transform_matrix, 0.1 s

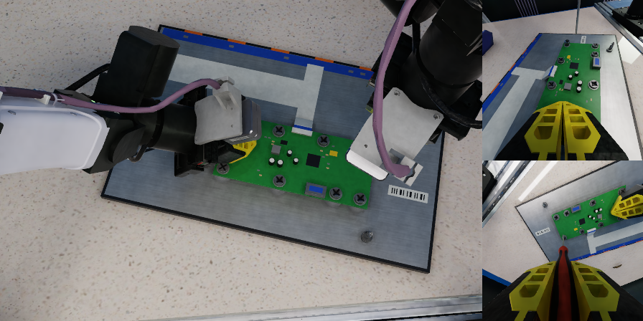R 229 -166 177, 6 3 -100, 60 80 6, 18. L 272 -12 44, 1 -84 -55, -99 5 -9, 0. Camera -19 31 711, 37 -5 -93, -8 -100 2
right matrix: -0.798 0.599 0.063 0.229 0.601 0.799 0.028 -0.166 -0.033 0.060 -0.998 0.177; gripper: 0.018
left matrix: -0.105 -0.994 0.005 0.272 -0.545 0.053 -0.837 -0.012 0.832 -0.091 -0.547 0.044; gripper: 0.000

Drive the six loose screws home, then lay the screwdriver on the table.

right matrix: -0.768 0.638 0.056 0.247 0.640 0.765 0.067 -0.176 0.000 0.087 -0.996 0.195; gripper: 0.000
left matrix: -0.038 -0.999 -0.032 0.258 -0.605 0.049 -0.795 0.001 0.795 -0.011 -0.606 0.021
